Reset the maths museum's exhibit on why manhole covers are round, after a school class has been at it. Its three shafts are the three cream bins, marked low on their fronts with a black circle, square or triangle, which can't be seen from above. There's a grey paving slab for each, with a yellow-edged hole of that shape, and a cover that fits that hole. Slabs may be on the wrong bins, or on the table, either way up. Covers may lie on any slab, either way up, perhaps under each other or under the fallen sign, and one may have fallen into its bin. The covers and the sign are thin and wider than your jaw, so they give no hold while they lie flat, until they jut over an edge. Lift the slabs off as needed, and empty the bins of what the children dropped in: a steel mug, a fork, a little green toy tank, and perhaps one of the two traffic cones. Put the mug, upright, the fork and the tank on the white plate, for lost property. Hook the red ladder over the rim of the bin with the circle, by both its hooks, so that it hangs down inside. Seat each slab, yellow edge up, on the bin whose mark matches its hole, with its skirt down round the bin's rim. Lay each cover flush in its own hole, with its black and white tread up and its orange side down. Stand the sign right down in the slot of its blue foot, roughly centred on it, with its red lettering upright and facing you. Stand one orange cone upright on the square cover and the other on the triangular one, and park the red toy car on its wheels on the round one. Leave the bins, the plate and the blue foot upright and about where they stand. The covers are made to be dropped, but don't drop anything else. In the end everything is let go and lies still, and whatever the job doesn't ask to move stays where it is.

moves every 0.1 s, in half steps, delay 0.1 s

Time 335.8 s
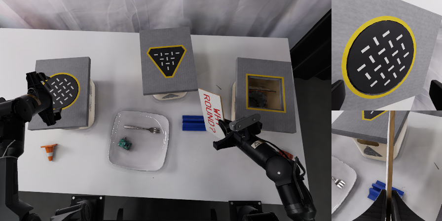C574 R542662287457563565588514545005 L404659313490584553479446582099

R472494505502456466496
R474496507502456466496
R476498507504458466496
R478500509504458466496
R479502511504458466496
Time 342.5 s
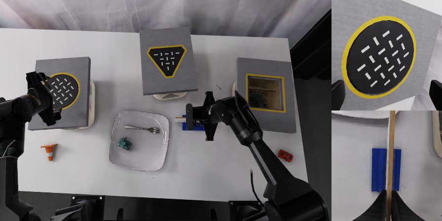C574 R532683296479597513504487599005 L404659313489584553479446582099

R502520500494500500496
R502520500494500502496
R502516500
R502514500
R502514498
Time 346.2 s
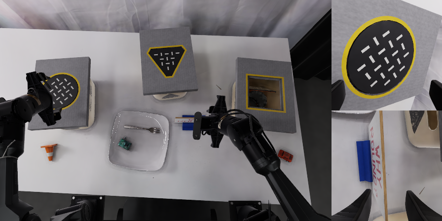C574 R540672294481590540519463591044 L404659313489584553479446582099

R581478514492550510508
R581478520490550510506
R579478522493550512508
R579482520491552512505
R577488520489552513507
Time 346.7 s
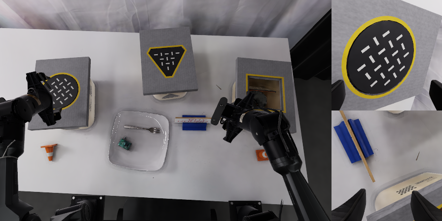C574 R555667296490591540551470581057 L404659313489584553479446582099

R577492520489552513505
R579496520489550515508
R579500520491550514506
R579502520491550516505
R579504522493552516500
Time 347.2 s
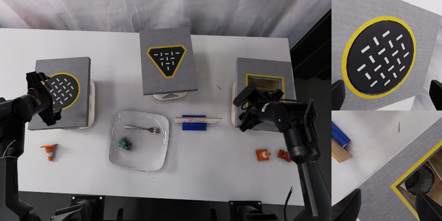C574 R571665299497593537578479559068 L404659313489584553479446582099

R581506522495552516500
R581508522499552516500
R581508524501550516500
R581510524503550518500
R581510524503550518500
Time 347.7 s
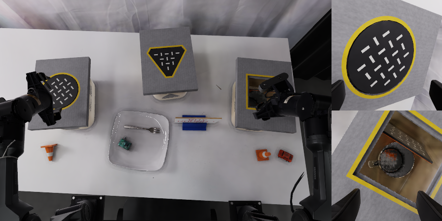C574 R587665303501594535595488529069 L404659313489584553479446582099

R575508522503546516500
R557506521505536512500
R547506518505530512500
R541506516502524510500
R539506516502522510500
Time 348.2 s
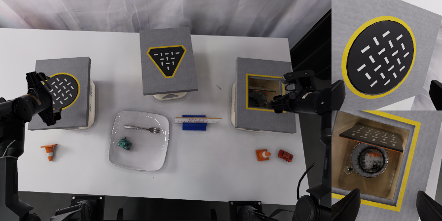C574 R599666306504593536600495504069 L404659313489584553479446582099

R533506514502520508500
R525506511502516508500
R520504509502514508500
R520504509502512506500
R522504509500512506500
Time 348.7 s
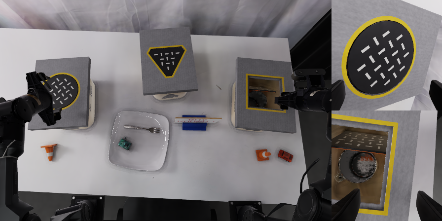C574 R604666308504593536600498494069 L404659313489584553479446582099

R522506509500512506500
R518506507500510506500
R512506505500508506500
R506504506502504504500
R504504506
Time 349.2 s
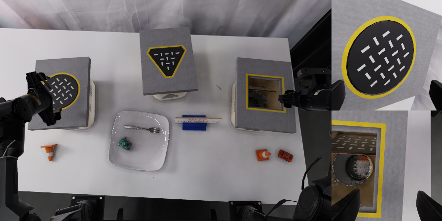C574 R606667308505593536599499489069 L404659313489584553479446582099

R504504506
R504504506
R504504506
R502502504
R502500504
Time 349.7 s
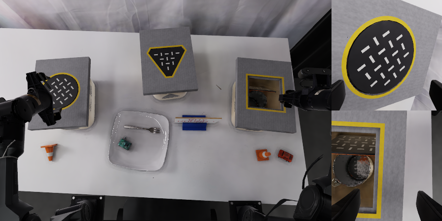C574 R606667308504593536599501488069 L404659313489584553479446582099

R502500504
hold
hold
hold
hold
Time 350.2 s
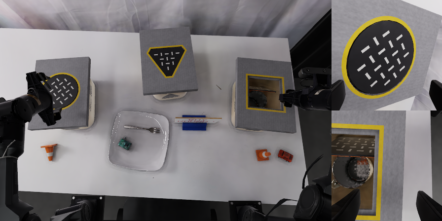C574 R607667309504593537599501488069 L404659313489584553479446582099

hold
R500518500
R500534500
R500534500
R498534498
R498530498
R498528498
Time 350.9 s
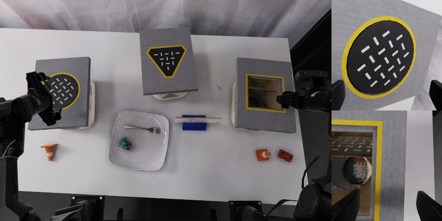C574 R607672309504593537599501487069 L404659313489584553479446582099

R498520498
R498518498
R498518498
R498520498
R498522498
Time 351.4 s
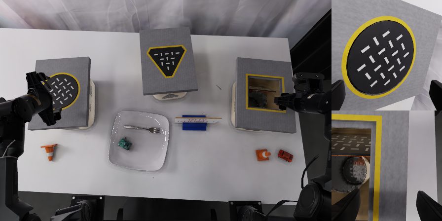C574 R607676309504593537599500487069 L404659313489584553479446582099

R498520498
R498514498
R498508498
R496506498
R496504496
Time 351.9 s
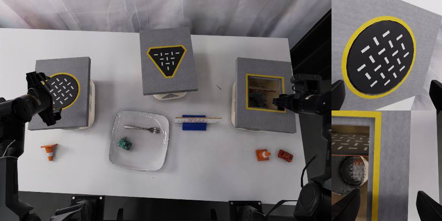C574 R607678309504593537599500487069 L404659313489584553479446582099

R498504496
hold
hold
hold
hold
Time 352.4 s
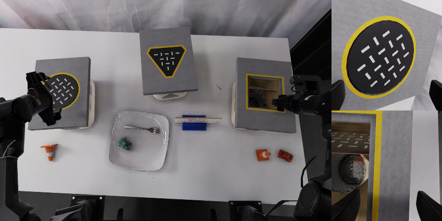C574 R607679309504593536599501488069 L404659313489584553479446582099

R498500500500500500460
R500498500500500500460
R500498500500500500460
R500498500500500500460
R500498500500500500460
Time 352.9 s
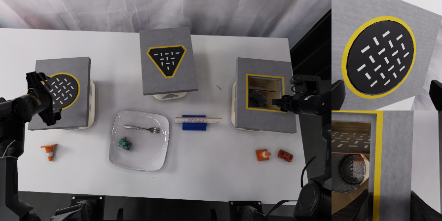C574 R607679309504593536599501488045 L404659313489584553479446582099

R500500500500500500460
R500500500
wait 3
R498480500
R500460500
R496438498500498500490
R494424494502496498490
R477432483504482494490
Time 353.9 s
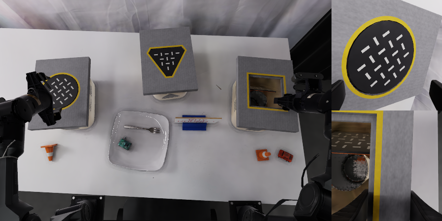C574 R606673309503593536599501489045 L404659313489584553479446582099

R465442472506468490490
R452462462503456488490
R442478457501450488490
R434492457498448490490
R430496457498448492490
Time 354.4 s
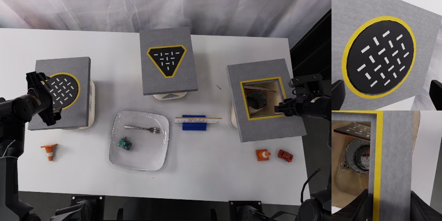C574 R599666301500592538599494516045 L404659313489584553479446582099

R426500459498448494490
R424504460498448496490
R420506460500448496490
R416508462500448498490
R414506462502448500490
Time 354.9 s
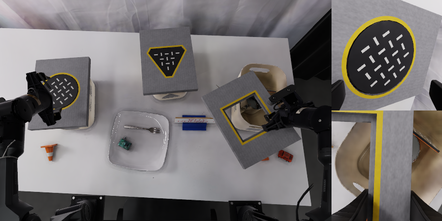C574 R585668293490593535586490550045 L404659313489584553479446582099

R414506466504448502490
R414506466504448504490
R416506468504448504490
R420506470504448506490
R423506472504448506490
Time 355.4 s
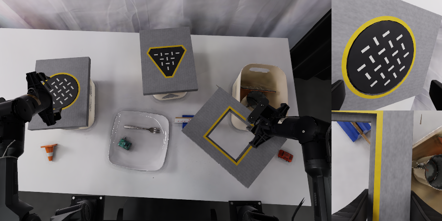C574 R570670286477592531563490577045 L404659313489584553479446582099

R428512469502448506490
R430518465502448506490
R438532457500446506490
R442542453500446506490
R454558460498454504490
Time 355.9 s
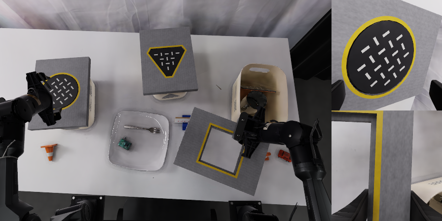C574 R558675280464591520531491595045 L404659313489584553479446582099

R463568470496462502490
R469574477496468500490
R475582487492478498490
R482586495490484498490
R486588501488490497490
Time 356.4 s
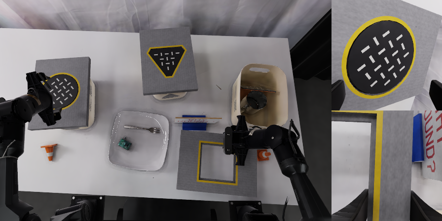C574 R553690276461592509509494599045 L404659313489584553479446582099

R488568501490494496490
R490560500492496498490
R492554496494498500490
R492552496494498500490
R492544494
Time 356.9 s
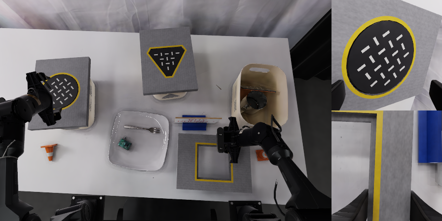C574 R553703277463593505507498600045 L404659313489584553479446582099

R492532494
R494526494
R494524494
R494524494
R496524492
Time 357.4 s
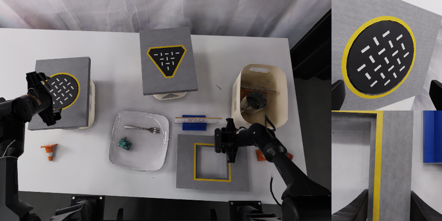C574 R552708277464593505507498600045 L404659313489584553479446582099

R496522492
R496522492
R494516492
R494510490
R494506490
